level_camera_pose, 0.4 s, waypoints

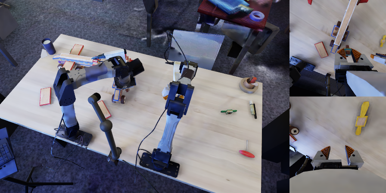R 167 984 608, -30 95 -7, 94 31 17, 71. L -102 882 620, -2 94 33, 98 -5 21, 31. Camera 1037, 0 85 53, 100 0 0
R542746402470595493594531517071 L475721405498594533598495521031

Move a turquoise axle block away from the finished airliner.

R542747401470595493594531517072 L497740394511594531596499472000
